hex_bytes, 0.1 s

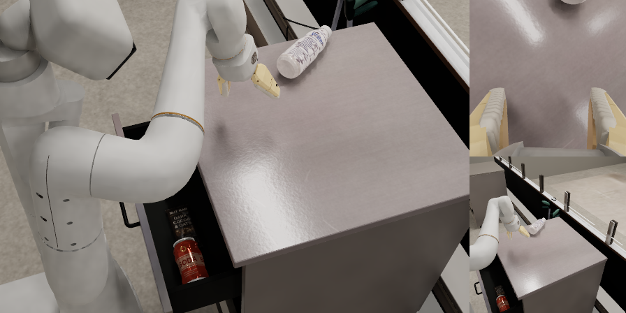R 36 931 923, 29 95 15, 93 -24 -28, 102. Camera 1018, 0 78 62, 100 0 0

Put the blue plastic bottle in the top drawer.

84781480F7DF80F82E651
